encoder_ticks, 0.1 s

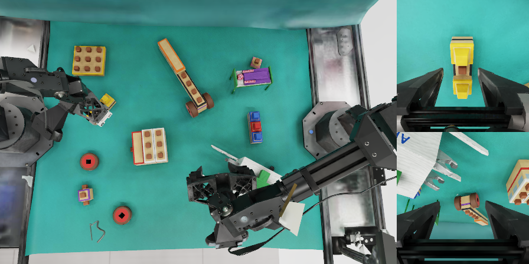R joints 29 17 1 -24 85 -63, -118 -89 155, 45 4 -89, -12 99 -2, 65. L joints 16 -12 54 -1 46 144, 61 252 57, 0 -2 -100, 61 79 -2, 47. Camera -145 -12 826, 18 -5 -98, 0 -100 5
2378,2241,2059,1779,3010,1330,65,2229,1912,2663,2041,2575,3685,47

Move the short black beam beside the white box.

2378,2241,2059,1779,3010,1330,65,2231,1921,2665,2040,2575,3691,48
